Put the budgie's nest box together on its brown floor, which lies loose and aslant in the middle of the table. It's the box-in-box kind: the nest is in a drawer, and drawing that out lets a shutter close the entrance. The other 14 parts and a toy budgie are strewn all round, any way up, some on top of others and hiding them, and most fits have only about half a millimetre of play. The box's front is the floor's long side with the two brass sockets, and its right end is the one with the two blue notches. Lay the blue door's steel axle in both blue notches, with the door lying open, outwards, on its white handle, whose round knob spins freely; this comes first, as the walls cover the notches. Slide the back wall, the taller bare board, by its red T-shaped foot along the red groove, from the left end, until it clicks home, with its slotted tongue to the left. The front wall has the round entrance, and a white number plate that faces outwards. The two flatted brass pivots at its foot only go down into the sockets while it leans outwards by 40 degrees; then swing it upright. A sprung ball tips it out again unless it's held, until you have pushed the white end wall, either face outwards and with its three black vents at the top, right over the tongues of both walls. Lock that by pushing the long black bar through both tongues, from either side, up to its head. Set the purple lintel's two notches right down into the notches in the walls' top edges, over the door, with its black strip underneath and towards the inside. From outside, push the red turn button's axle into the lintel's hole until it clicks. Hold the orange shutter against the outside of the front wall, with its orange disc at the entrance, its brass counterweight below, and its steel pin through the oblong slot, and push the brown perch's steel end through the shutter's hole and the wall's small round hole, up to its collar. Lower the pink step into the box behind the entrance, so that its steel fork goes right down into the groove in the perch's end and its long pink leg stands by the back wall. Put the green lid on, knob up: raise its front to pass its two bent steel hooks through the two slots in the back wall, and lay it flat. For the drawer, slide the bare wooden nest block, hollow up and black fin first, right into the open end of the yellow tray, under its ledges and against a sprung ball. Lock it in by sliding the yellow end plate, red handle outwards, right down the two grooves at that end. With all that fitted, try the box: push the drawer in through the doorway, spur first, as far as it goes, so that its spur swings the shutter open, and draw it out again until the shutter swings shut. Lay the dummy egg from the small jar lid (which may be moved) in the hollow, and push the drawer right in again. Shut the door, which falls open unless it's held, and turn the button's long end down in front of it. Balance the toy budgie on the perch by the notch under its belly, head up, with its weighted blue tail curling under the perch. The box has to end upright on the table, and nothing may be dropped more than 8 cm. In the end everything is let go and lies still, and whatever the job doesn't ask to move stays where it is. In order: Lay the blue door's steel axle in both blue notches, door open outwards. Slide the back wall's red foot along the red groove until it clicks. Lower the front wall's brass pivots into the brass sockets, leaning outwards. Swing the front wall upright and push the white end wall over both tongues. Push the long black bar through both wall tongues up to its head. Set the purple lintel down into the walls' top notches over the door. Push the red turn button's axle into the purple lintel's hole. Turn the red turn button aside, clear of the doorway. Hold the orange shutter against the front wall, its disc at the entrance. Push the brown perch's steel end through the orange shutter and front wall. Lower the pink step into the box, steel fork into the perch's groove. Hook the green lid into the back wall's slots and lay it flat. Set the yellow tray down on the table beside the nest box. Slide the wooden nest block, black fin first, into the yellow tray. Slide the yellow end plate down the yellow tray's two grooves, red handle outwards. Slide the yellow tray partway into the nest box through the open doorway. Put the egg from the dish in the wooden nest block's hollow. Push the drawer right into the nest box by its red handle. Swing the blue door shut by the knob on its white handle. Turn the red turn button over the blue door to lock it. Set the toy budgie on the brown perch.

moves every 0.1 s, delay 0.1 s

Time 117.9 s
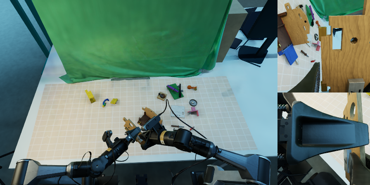C556 R502691317434568532563528572006 L495694322562527573536407504097

L482481483504506496500
L484472486508508493500
L489472490508508493500
L492469491509508492500
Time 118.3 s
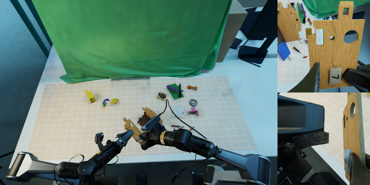C556 R502692317434568532563527572006 L488687316567521571530404500097

L492462493511507490500
L491459494512507489500
R500505501500500497495 L491456496513505489500
R500511502500500495495 L492455495513505489500
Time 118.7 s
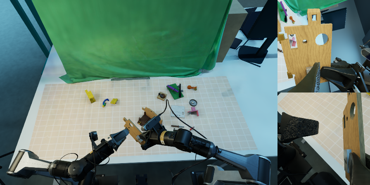C556 R502691317434568532563527572006 L485675314575505566518402487097

R499516503500500492495 L491453495514504489500
R499515501499500493495 L494467495511503493500
R500521502499500490495 L494467495512502494500
R500524502500501488495 L494463494514502494500
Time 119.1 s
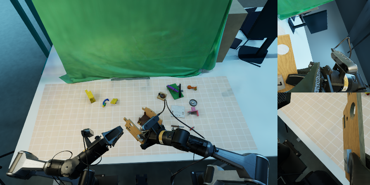C556 R502694319437571533565523573006 L482663313576490564508403476097

R500529503501501485495 L493456493516502493500
R501533505502501483495 L494453491519501495500
R502535507503501481495 L495453489521501497500
R502530506503501484495 L497462489518501499500
